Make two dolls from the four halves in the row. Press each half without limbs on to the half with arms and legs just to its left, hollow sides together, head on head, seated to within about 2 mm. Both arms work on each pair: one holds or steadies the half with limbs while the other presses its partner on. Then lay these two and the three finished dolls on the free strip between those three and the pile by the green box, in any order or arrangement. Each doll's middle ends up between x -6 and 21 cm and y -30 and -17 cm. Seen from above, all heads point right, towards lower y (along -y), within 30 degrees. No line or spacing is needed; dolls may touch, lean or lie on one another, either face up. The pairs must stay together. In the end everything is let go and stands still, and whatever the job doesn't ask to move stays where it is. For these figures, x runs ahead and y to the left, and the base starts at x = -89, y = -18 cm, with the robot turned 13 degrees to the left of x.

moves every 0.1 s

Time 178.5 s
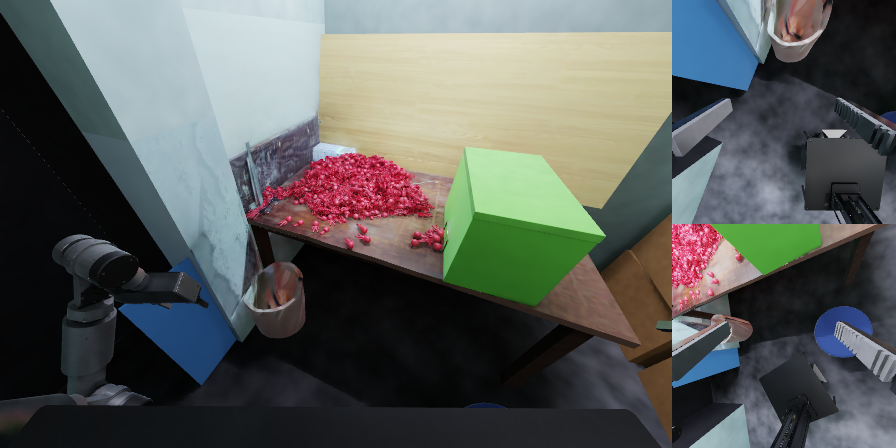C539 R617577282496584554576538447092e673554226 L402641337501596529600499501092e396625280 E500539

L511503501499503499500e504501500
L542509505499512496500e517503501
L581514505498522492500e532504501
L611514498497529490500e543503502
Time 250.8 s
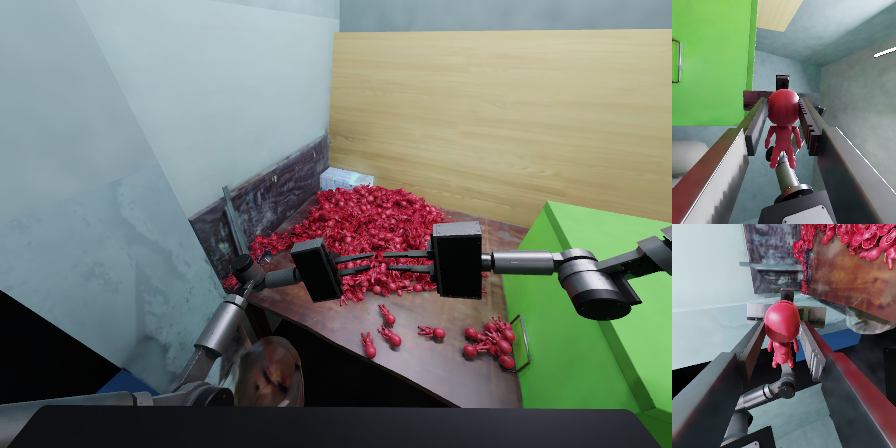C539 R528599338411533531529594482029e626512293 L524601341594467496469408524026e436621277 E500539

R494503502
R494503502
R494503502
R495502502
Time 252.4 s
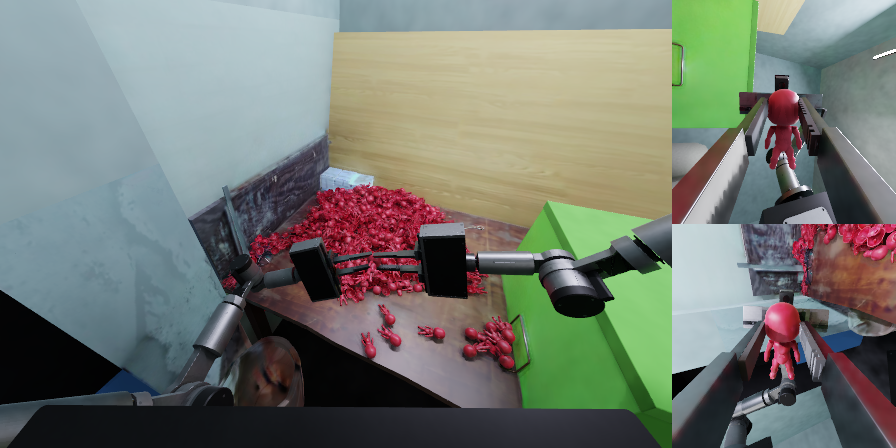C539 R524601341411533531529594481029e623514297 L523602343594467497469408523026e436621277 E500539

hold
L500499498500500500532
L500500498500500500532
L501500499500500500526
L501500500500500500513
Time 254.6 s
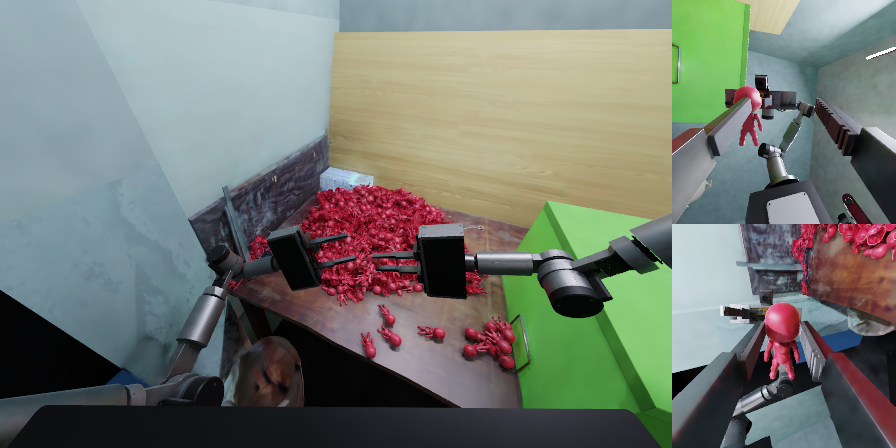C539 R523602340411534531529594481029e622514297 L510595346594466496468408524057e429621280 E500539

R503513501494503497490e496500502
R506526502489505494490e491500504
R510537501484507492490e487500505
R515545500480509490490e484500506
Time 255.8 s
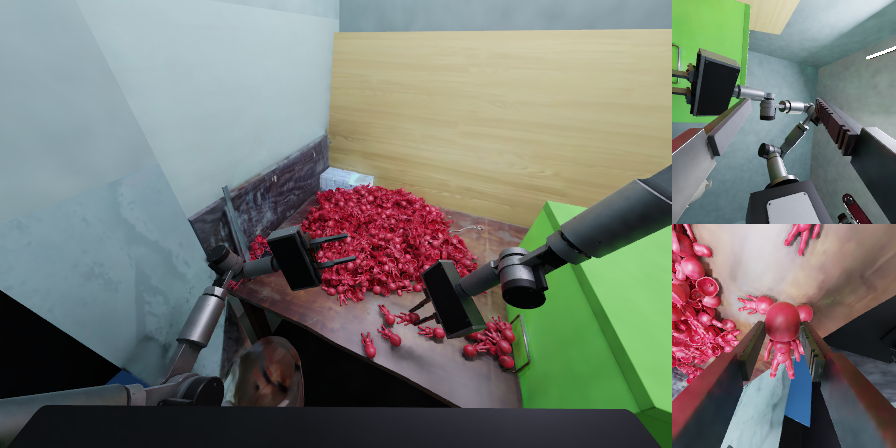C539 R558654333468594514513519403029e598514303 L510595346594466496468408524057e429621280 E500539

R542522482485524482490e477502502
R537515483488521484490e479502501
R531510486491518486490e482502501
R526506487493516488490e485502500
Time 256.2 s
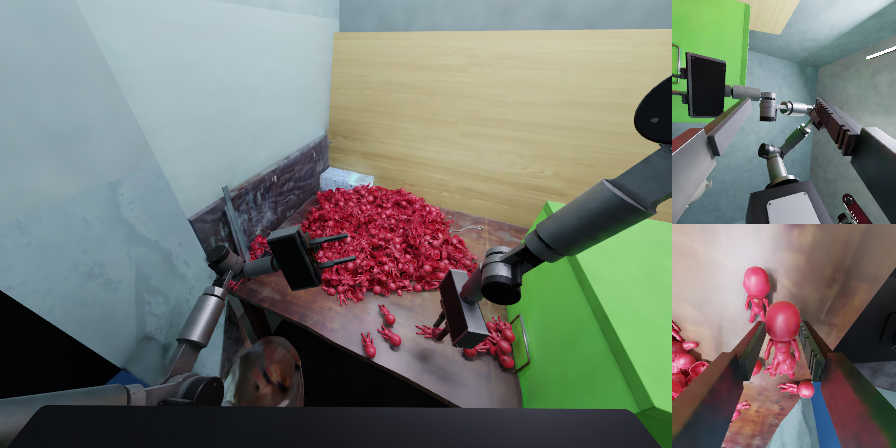C539 R574660325495600502481501402029e589515304 L510595346594466496468408524057e429621280 E500539

R519504490496511491490e489501500
R510502494498506495490e493501500
R504501498e497500500
hold
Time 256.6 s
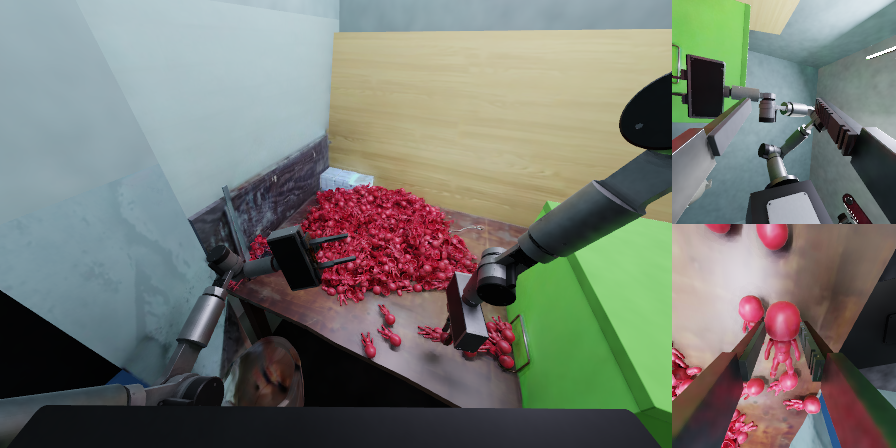C539 R577661324500600501476501403029e587515304 L510595346594466496468408524057e429621280 E500539

hold
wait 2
R500506499
R500512499
R500514499
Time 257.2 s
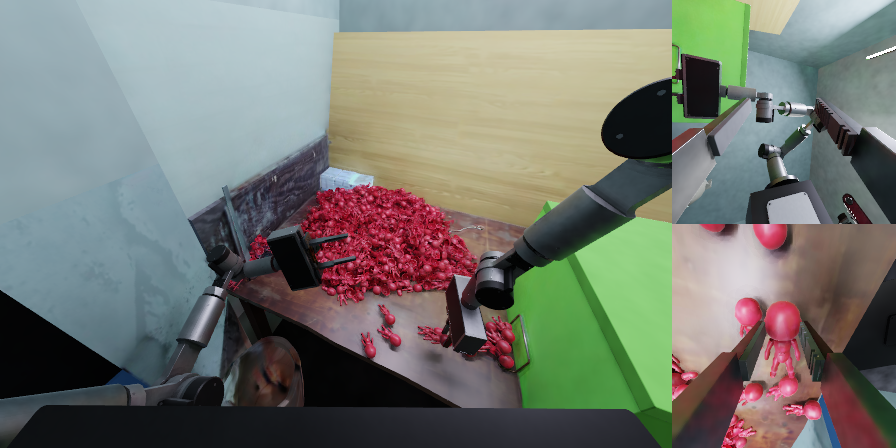C539 R577664323500600500476500403029e585517305 L510595346594466496468408524057e429621280 E500539

R500514499
R500514499500501500490
R500513499
R500512499
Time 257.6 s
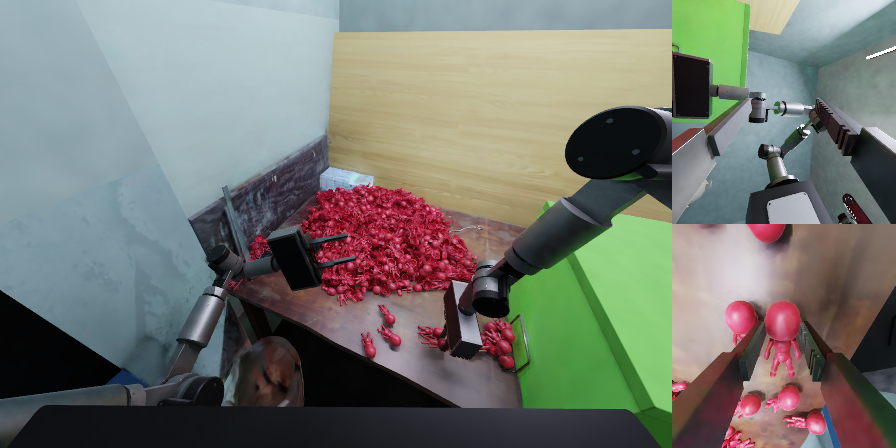C539 R577670323500600501475500403029e582522307 L510595346594466496468408524057e429621280 E500539

R499513500
R499512500
R500507500500500500515
R500502500500500500515
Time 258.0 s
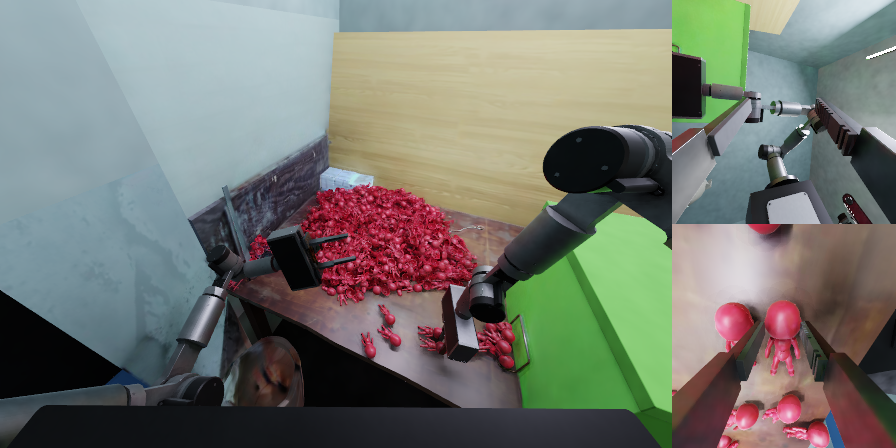C539 R577673323500600500475500403037e580525308 L510595346594466496468408524057e429621280 E500539

R500500500500500500511
hold
hold
hold
R500488500
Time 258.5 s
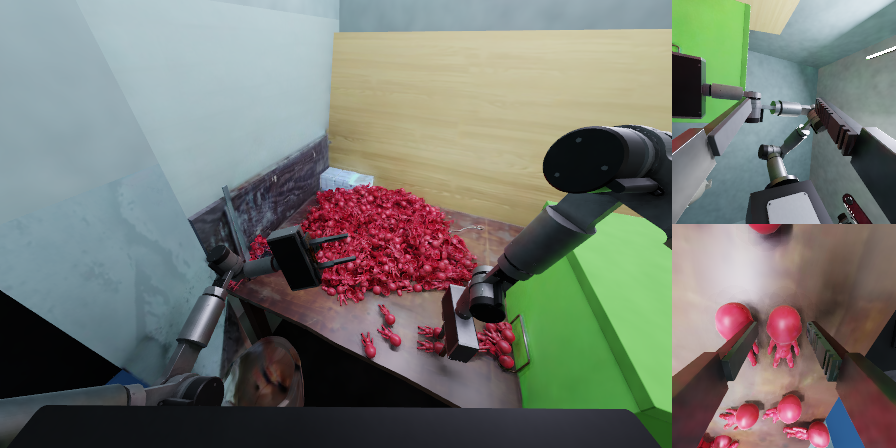C539 R577672323500600501475501403043e580524308 L510595346594466496468408524057e429621280 E500539

R500476500
R493468502500508500507
R486464504500517500507
R476464506500519500500
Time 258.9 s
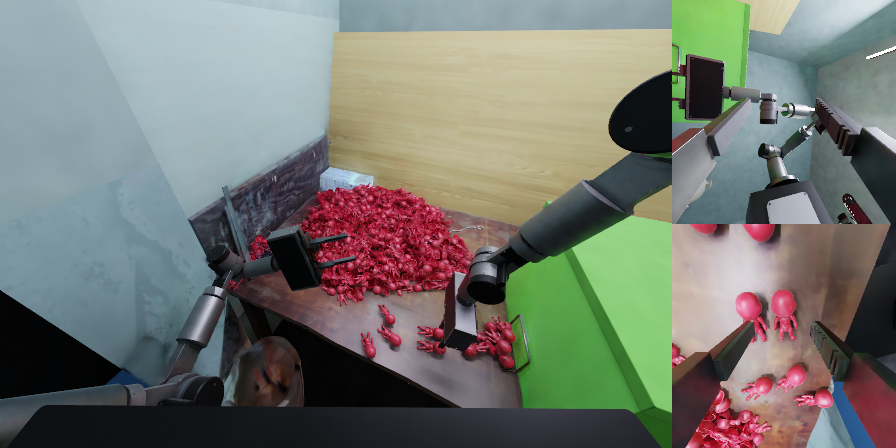C539 R573659324500600500460500408049e583514303 L510595346594466496468408524057e429621280 E500539

R469466507500518500500
R479481504501510500500
R495495501
R501500500
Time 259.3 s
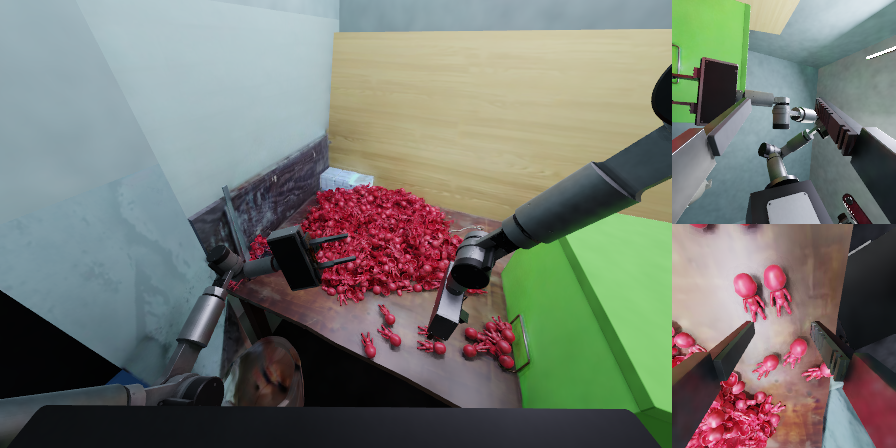C539 R566652325500600501449501414049e581510299 L510595346594466496468408524057e429621280 E500539

hold
hold
L502502498501501501500e499499502
L506507492503503505500e499498503
L510514484506506510500e498498505
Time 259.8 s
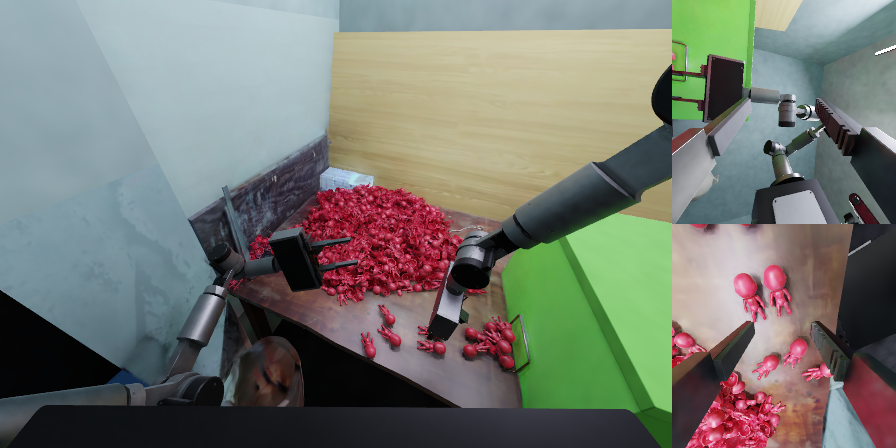C539 R566652325500600501449501414049e581510299 L512598343596472492474406522057e429621281 E500539

L513522477508508515500e497497507
L513531474510510520500e496496508
L509538473513511524500e496494511
L503545474515511527500e495493511
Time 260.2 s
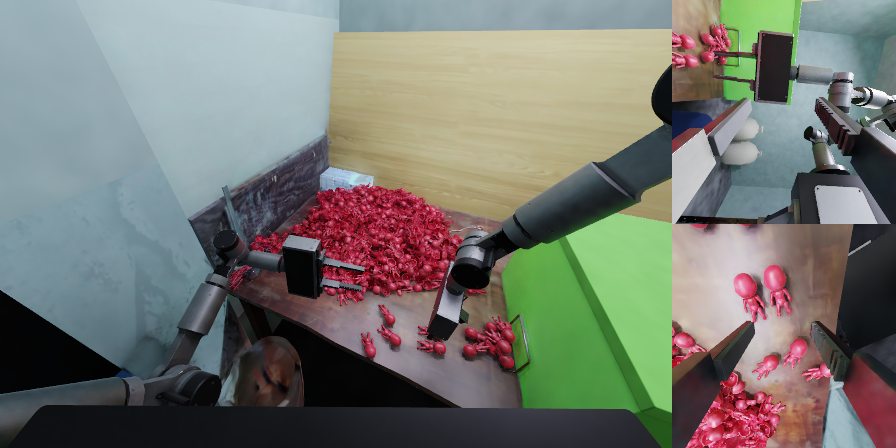C539 R566652325500600501449501414049e581510299 L517615330596511473513401503057e427619285 E500539

L495550479515511530500e495493512
L484552486516510533500e495491513
L475550495518508533500e495492512
L466545505519505533500e495492512
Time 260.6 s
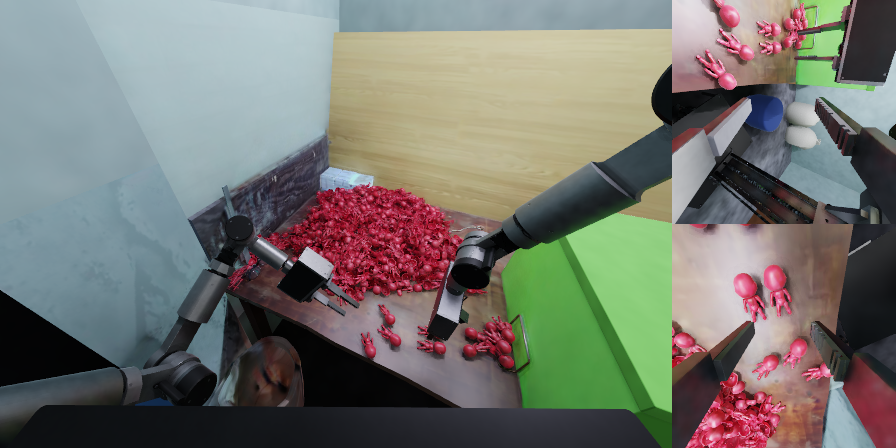C539 R566652325500600501449501414049e581510299 L509634327577556471552417479057e425616290 E500539

L459537514519503533500e495491512
L456526521519501531500e496490512
L454516526520499529500e496490511
L456506528519497526500e496491510
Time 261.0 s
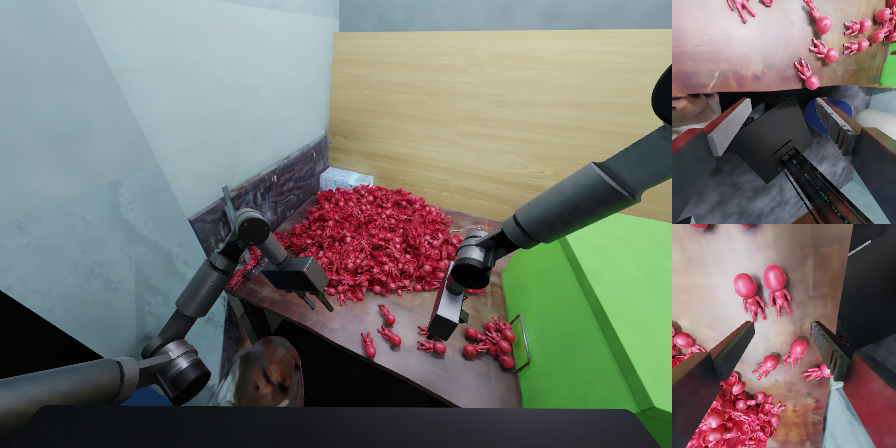C539 R566652325500600501449501414049e581510299 L490644336543590492581458460057e423612294 E500539

L458499527518496523500e497491510
L463492525516496519500e497492508
L468488523515496516500e498492508
L476487518512496512500e499494506
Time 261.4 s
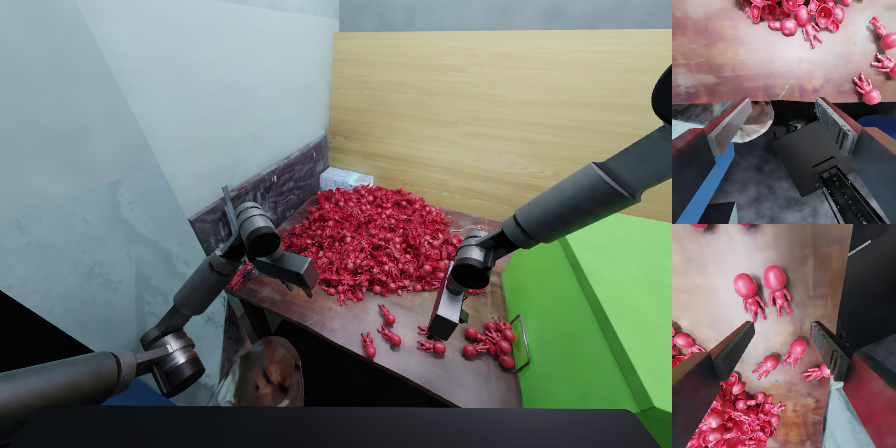C539 R566652325500600501449501414049e581510299 L475641347517597517591491459057e422609298 E500539

L482489513509497509500e499496504
L490494507505498505500e499498502
L497498502e499499501
hold
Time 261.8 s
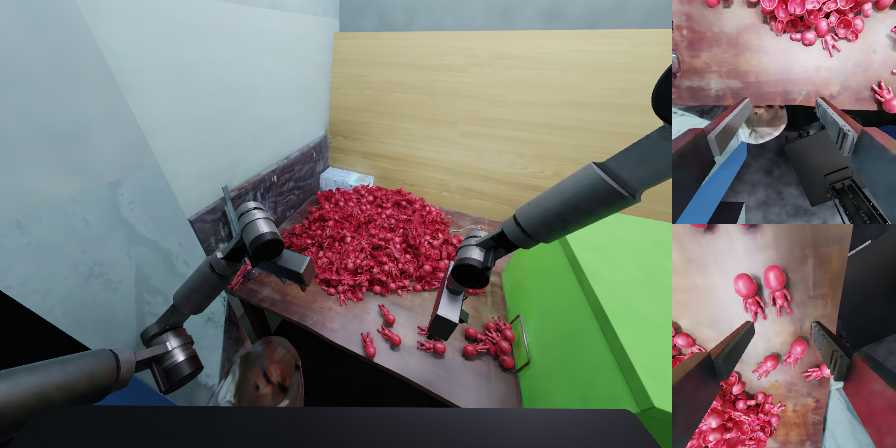C539 R566652325500600501449501414049e581510299 L471638349510597523592500461057e422608299 E500539

hold
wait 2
R497503501500502500500e501503502
R491508503499505500500e496509506
R483515506499508500500e489516509
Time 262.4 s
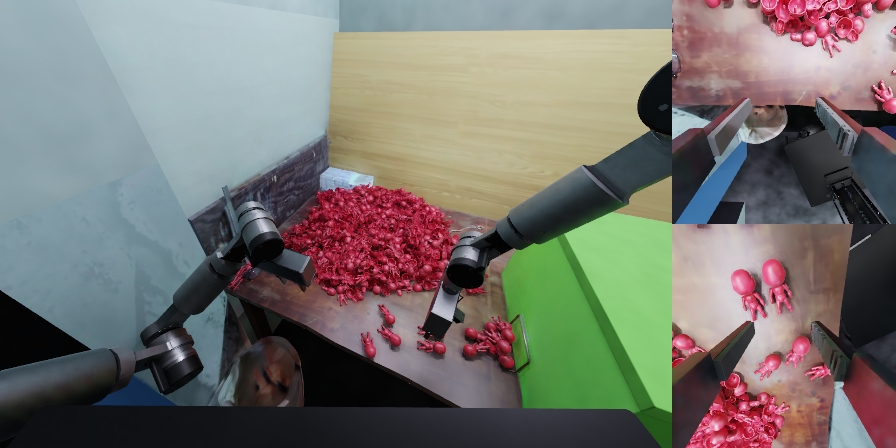C539 R563655327500600500444501417049e580512301 L471638349510597523592500461057e422607299 E500539

R476521507500511500500e484522510
R472524505500512500500e482525511
R470524503500513500500e482526509
R470523502500512500500e483525508
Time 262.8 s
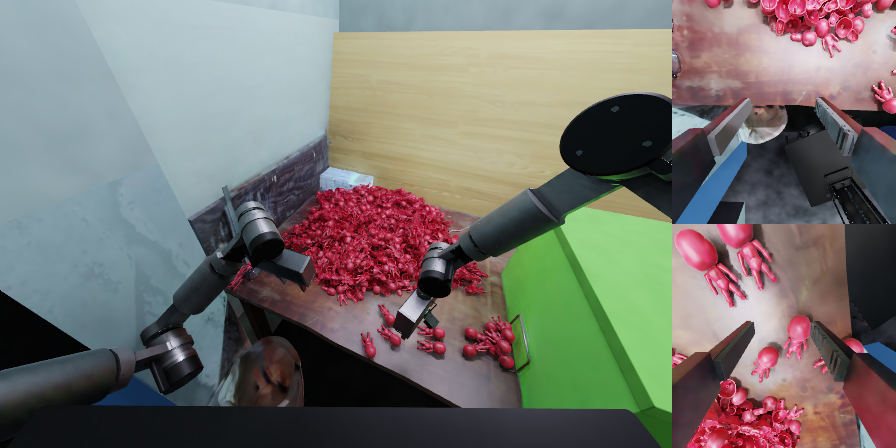C539 R551664329500600501429501430049e573522305 L471638349510597523592500461057e422607299 E500539

R475518500500509500500e486521505
R485511499499505500500e492513503
R495504500e497505501
hold
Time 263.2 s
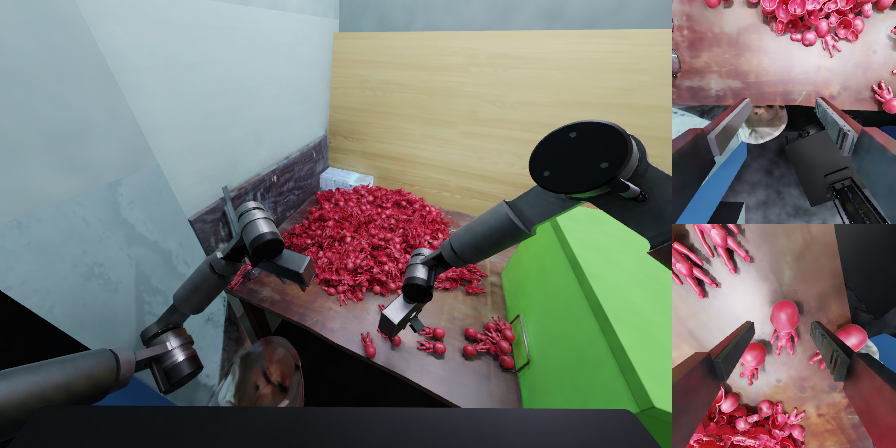C539 R546668329500600500424500434049e569527306 L471638349510597523592500461057e422607299 E500539

hold
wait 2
R500506498501501500500
R500512497
R499510498
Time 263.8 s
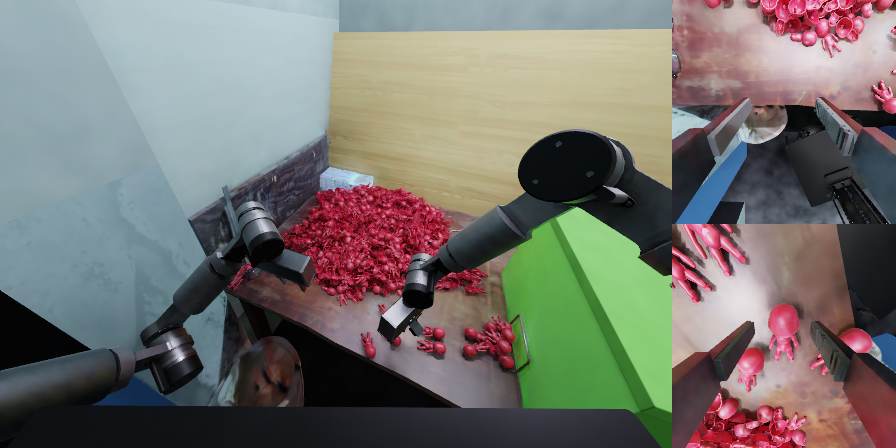C539 R546671328500600500424500435049e567529306 L471638349510597523592500461057e422607299 E500539

R499510499
R500513499
R500513500
R500512500
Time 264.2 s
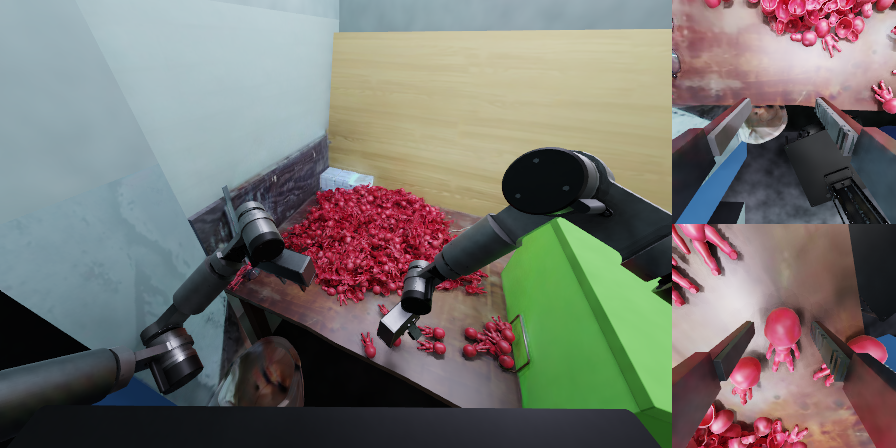C539 R546676328500600500424501435049e566533307 L471638349510597523592500461057e422607299 E500539

R500513500
R499509500
R500504500500501501460
R500501500500501501460
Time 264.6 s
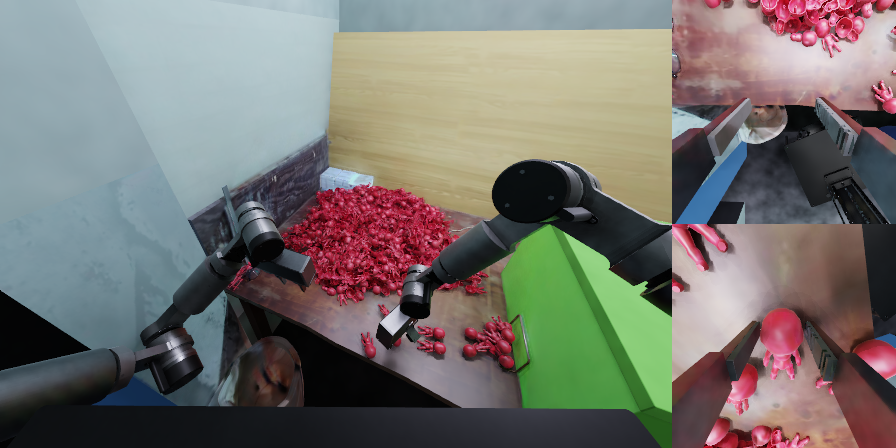C539 R545679329500600501424500435034e565535308 L471638349510597523592500461057e422607299 E500539

R500500500500500500461
R500500500500500500472
R500500500500500500473
R500500500500500500473
R500487500
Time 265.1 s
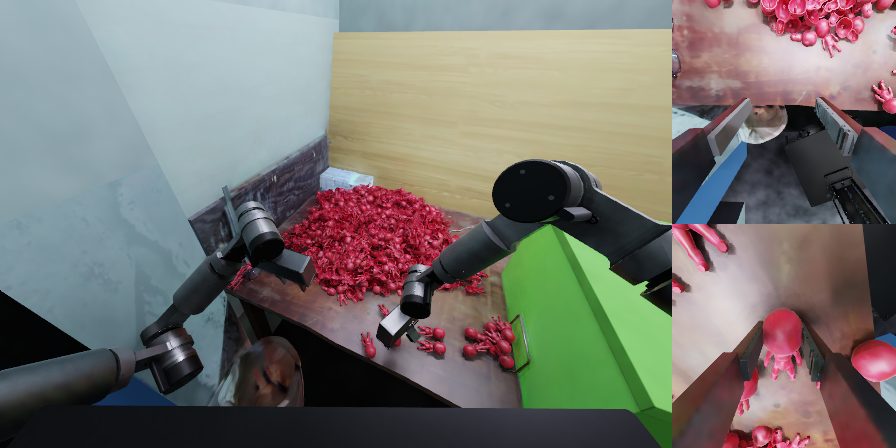C539 R546678328500600501424500435028e566534308 L471638349510597523592500461057e422607299 E500539

R500474500
R506468504500492500490
R513466506500484500490
R508480505501467500490
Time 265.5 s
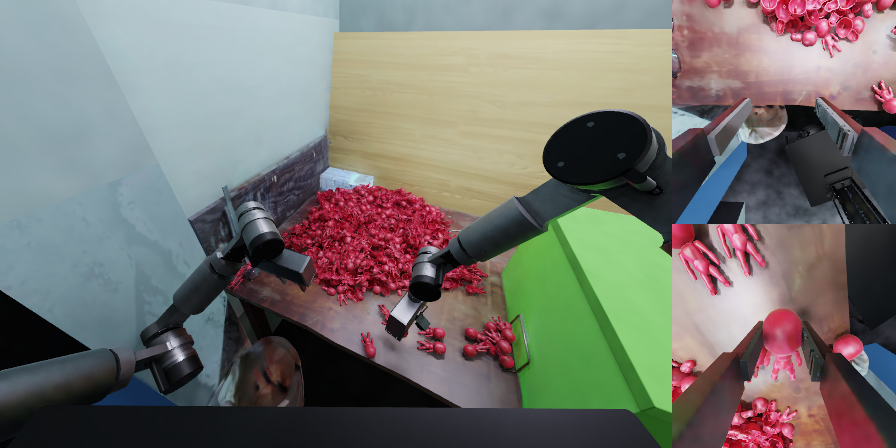C539 R549665330500600501439500421028e573525306 L471638349510597523592500461057e422607299 E500539

R502495503501452500490
R500500499500471500490
R501500500500495500490
hold
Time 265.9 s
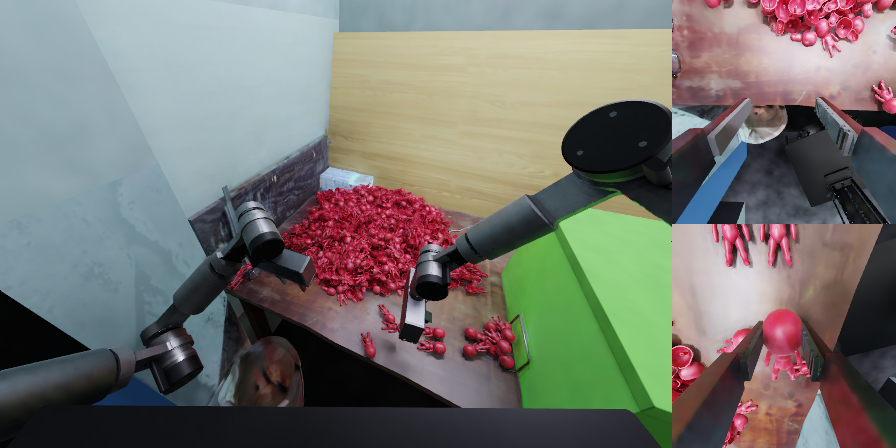C539 R549665330500600501469501405028e578525308 L471638349510597523592500461057e422607299 E500539

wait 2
R504500503e504501501
R514500512e513503504
R528501522500499500490e524505506
R540503526500498500490e533507507
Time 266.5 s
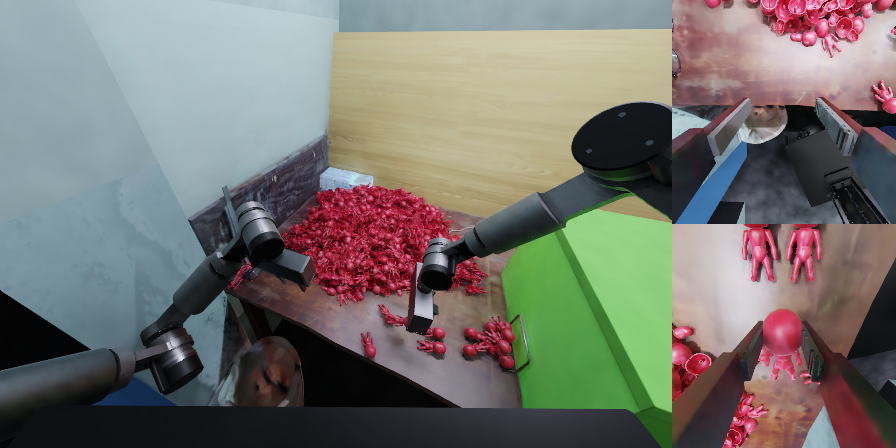C539 R559665338500600501471501404028e587527309 L471638349510597523592500461057e422607299 E500539

R549504527e538508506
R554504524500499500490e539509504
R554505519e537508502
R545505513499500500490e529508501
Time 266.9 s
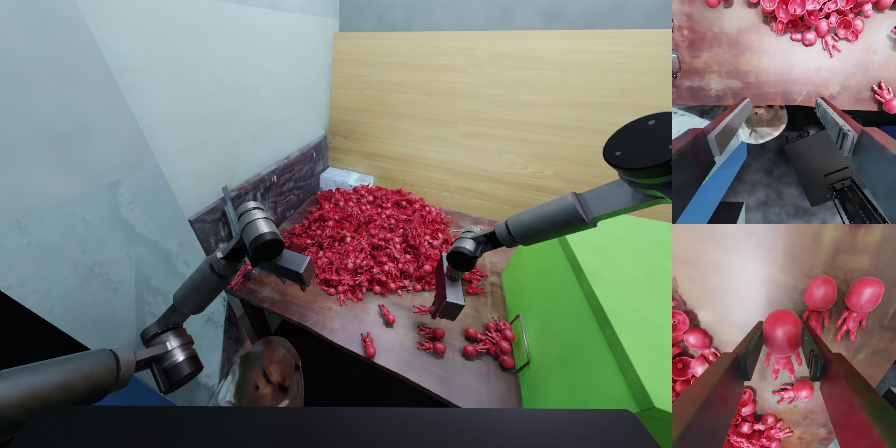C539 R582667347500600501473501404028e600530311 L471638349510597523592500461057e422607299 E500539

R528503506e518506500
R511501502e507502500
hold
hold
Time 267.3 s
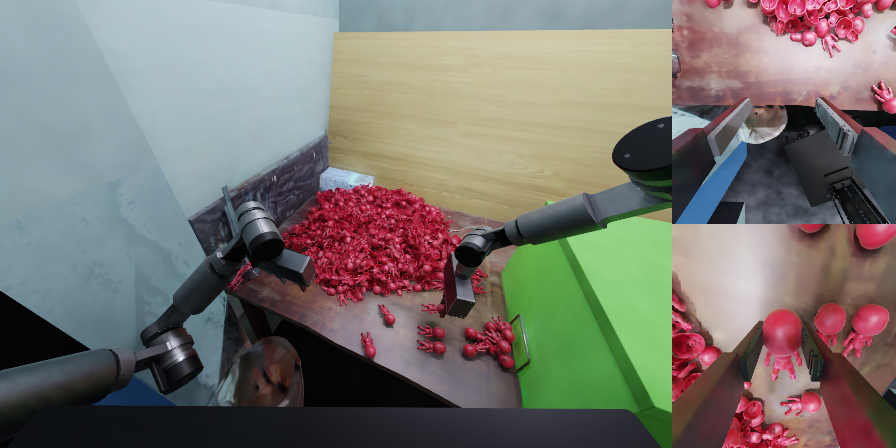C539 R584667347500600501472500404028e603531311 L471638349510597523592500461057e422607299 E500539

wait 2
R500507500
R500513499
R500514498500500499490
R500514499
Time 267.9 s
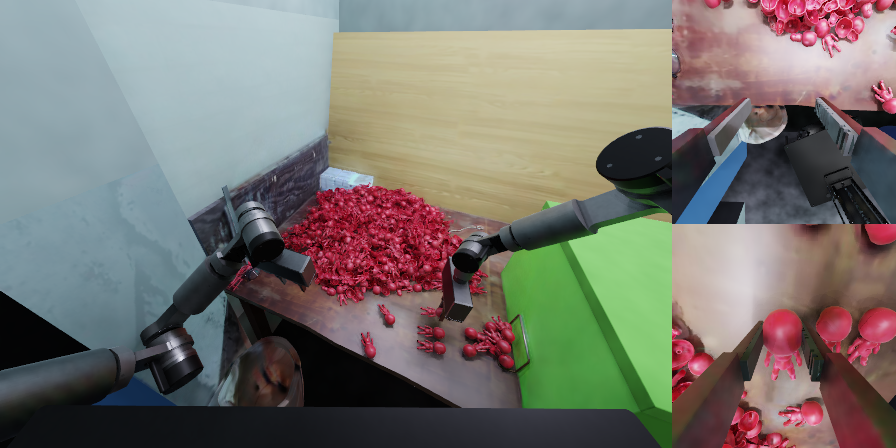C539 R584672346500600500473500404028e602534312 L471638349510597523592500461057e422607299 E500539

R499508500
R500509500
R500513500
R500513499
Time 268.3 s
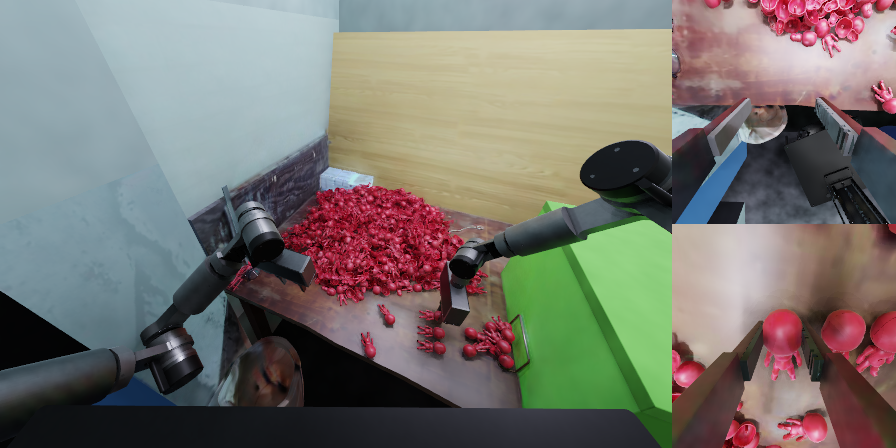C539 R584677346501600500473500404028e601538313 L471638349510597523592500461057e422607299 E500539

R500506500500500500515
R500501500500500500515
R500500500500500500512
hold
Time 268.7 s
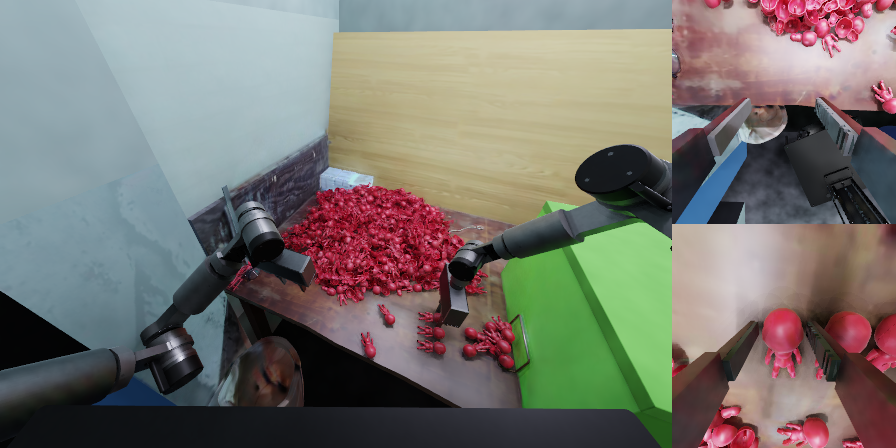C539 R584678346501600500473500404042e601538313 L471638349510597523592500461057e422607299 E500539

hold
hold
R500488500
R500476500
R493467501500508500507
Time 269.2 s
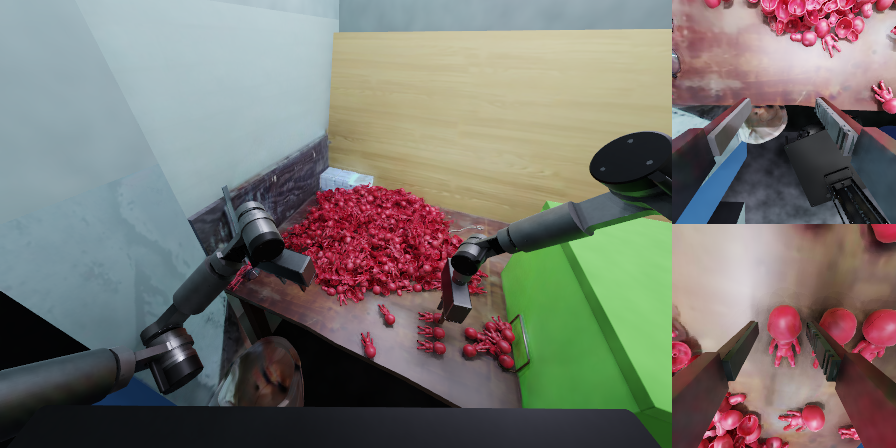C539 R584671346501600500470501405044e601533312 L471638349510597523592500461057e422607299 E500539

R486463501500516500507
R474465500500518500500
R466467499500518500500
R479481499500530500500
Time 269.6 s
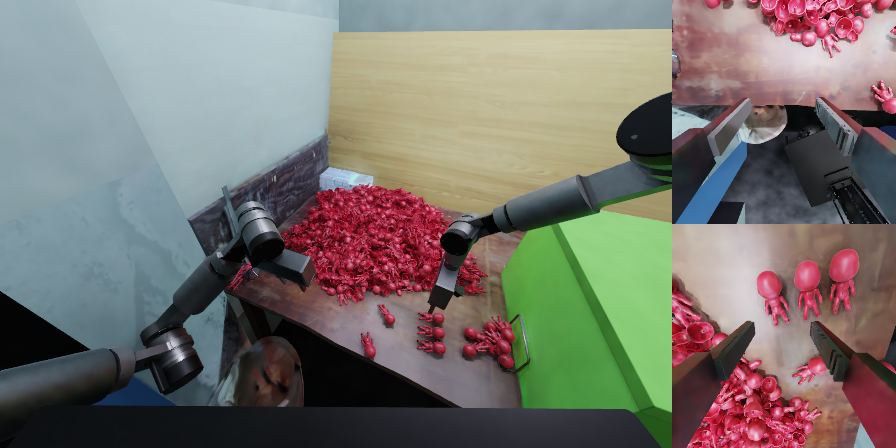C539 R573657346501600500442500418049e594523308 L471638349510597523592500461057e422607299 E500539

R495495500500542500500
R500500500501544500500
R499500500501544500500
R499500500500525500500
